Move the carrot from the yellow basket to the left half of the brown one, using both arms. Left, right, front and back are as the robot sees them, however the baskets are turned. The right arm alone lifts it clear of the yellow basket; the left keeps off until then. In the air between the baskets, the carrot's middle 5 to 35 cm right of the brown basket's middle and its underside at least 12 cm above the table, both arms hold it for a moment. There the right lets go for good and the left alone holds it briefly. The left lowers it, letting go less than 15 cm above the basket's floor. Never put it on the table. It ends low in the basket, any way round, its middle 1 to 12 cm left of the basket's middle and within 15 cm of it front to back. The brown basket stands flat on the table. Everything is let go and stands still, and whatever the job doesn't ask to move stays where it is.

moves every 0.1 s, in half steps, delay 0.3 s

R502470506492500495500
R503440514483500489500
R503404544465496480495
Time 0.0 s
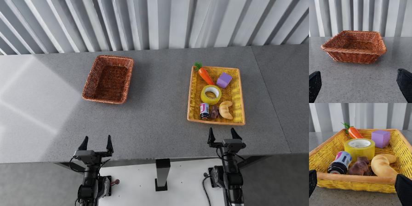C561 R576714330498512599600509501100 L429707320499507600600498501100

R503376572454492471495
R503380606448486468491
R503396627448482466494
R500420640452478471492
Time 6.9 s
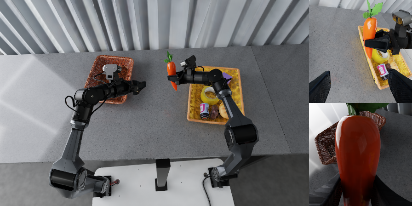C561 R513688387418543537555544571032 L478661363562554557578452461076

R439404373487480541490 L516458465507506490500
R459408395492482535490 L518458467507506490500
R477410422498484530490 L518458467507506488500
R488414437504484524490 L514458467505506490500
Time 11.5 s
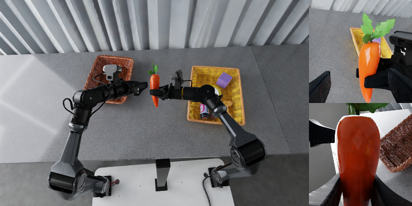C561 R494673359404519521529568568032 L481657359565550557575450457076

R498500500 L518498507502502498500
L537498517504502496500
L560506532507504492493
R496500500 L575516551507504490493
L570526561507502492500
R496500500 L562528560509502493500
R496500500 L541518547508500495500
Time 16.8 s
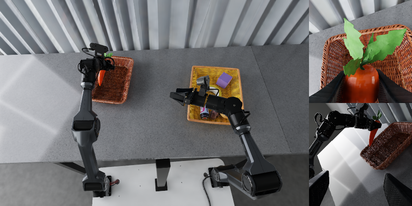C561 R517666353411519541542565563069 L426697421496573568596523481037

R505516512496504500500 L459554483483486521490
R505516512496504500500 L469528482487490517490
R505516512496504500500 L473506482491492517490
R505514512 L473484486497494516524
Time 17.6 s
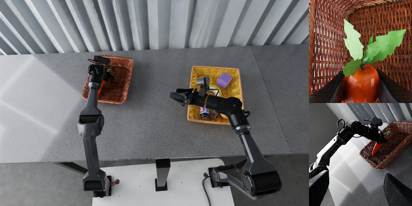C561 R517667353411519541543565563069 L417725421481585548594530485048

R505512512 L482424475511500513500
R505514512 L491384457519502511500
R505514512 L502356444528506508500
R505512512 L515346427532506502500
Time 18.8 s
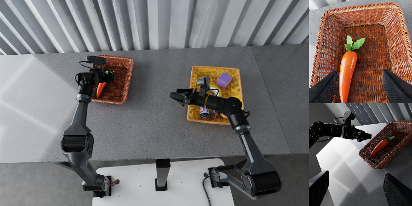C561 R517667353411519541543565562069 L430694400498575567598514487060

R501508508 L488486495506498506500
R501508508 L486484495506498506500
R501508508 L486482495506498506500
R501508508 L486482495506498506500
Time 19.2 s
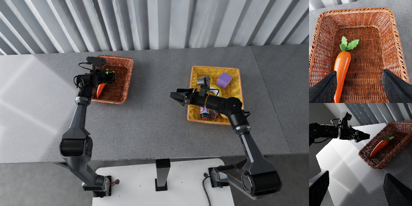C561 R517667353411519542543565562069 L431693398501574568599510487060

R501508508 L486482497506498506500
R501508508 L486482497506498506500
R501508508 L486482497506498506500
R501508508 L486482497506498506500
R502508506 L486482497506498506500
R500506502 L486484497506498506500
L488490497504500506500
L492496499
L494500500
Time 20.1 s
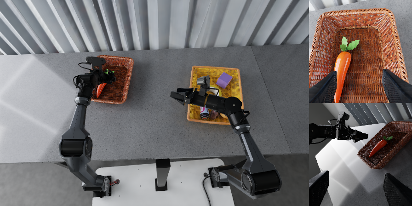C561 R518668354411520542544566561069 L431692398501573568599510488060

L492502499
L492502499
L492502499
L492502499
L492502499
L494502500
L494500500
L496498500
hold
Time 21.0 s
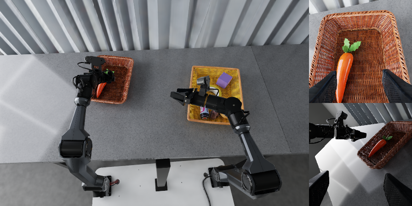C561 R518668354412520542544566561069 L431691398500572569599512488060

hold
hold
hold
hold
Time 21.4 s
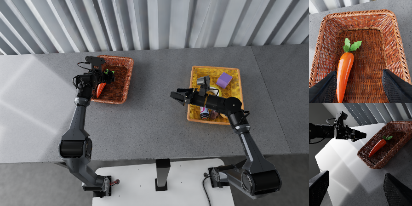C561 R518668354412520542544566561069 L430691398499572569599512488060

hold
hold
hold
hold
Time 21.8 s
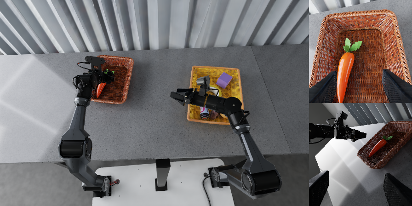C561 R518668354411520542544566561069 L430691398499572569599512488060

hold
hold
hold
hold
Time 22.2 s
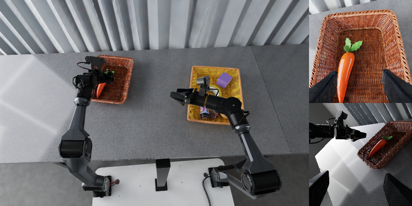C561 R518668354411520542544566561069 L430691398499572569598513488060

done
